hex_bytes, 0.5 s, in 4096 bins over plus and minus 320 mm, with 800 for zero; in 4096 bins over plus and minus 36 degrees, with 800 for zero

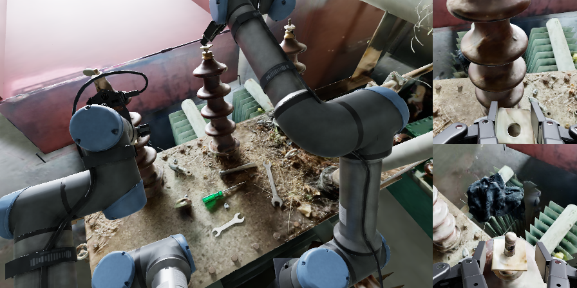R -43 404 805, -60 79 10, 39 19 90, 54. L -267 501 434, -22 77 60, 94 0 34, 36. Camera 903, -2 78 63, 100 2 0

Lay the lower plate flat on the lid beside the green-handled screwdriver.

7E77FC8387F680881BDF2800800800800800800FFF
